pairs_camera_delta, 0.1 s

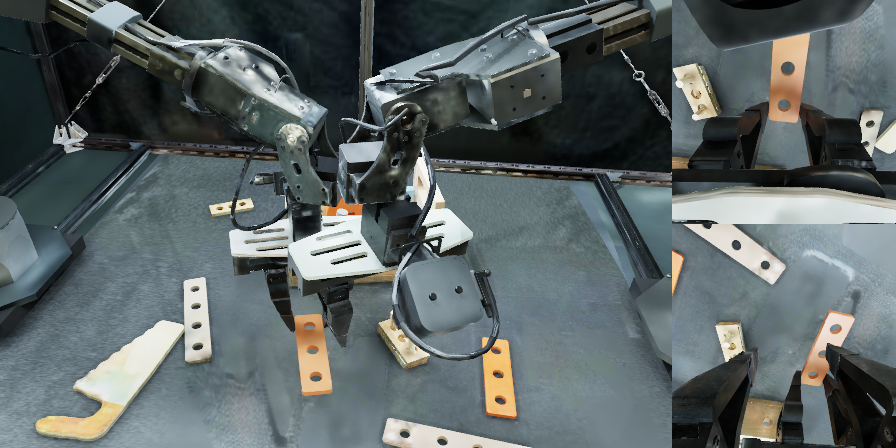R 33 96 498, -3 82 58, -93 20 -32, 52. L -30 103 587, 0 83 55, -98 12 -18, 30. Camera 480, 0 -83 -55

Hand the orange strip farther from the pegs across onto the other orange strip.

R: position x=-32 y=+20 z=+10 rotation rx=-1.8 ry=+1.7 rz=-0.9 grip=-1 | L: position x=+1 y=-12 z=+2 rotation rx=-0.5 ry=-7.1 rz=-5.3 grip=-13
